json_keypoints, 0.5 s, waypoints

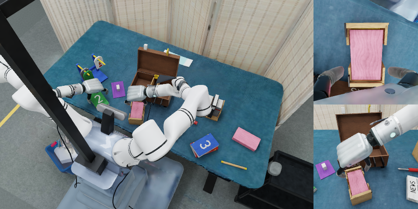R 315 28 97, -2 -1 -100, -35 94 0, 73, tips -4 80 138, -13 141 153, -15 87 76, -34 78 72, -51 80 66. L 285 270 47, -8 -15 -99, 88 -47 0, 96, tips 6 67 144, 16 153 150, 21 87 84, 37 78 73, 54 80 67. Camera -237 -341 1155, 48 22 -85, 42 -91 1
{"right": {"points": [317.3, 28.6, 217.2, 331.7, -16.1, 97.4, 299.3, 71.2, 97.1], "thumb": [-4.4, 79.7, 138.0], "index": [-13.2, 141.3, 153.0], "middle": [-15.4, 86.7, 76.4], "ring": [-34.2, 78.5, 72.5], "little": [-51.5, 80.4, 66.3]}, "left": {"points": [294.8, 287.9, 165.1, 335.6, 242.6, 46.7, 233.6, 297.1, 47.2], "thumb": [6.2, 66.7, 144.2], "index": [16.3, 153.0, 149.9], "middle": [21.2, 86.7, 83.8], "ring": [37.0, 77.7, 72.6], "little": [54.3, 79.9, 67.2]}}

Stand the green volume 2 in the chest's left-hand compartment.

{"right": {"points": [318.4, 29.3, 241.5, 334.3, -19.3, 121.8, 299.3, 75.3, 121.2], "index": [-13.3, 141.1, 153.0], "ring": [-34.2, 78.5, 72.4]}, "left": {"points": [295.0, 287.8, 165.4, 338.4, 241.1, 46.9, 231.2, 298.4, 47.4], "thumb": [6.2, 67.1, 144.1], "index": [16.4, 152.6, 150.0]}}
